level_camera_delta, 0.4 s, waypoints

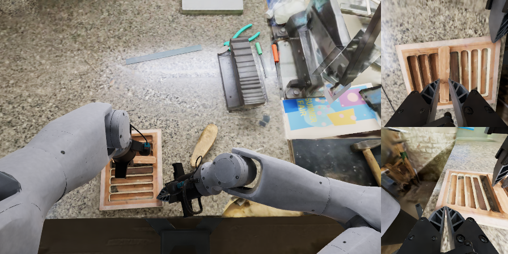R -86 760 64, -77 62 -18, -23 0 97, 0. L -174 745 171, 3 100 0, -3 0 -100, 17. Camera 787, 0 94 34, 100 0 0

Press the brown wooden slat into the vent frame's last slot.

R500500500500500500500 L487499493500490502485
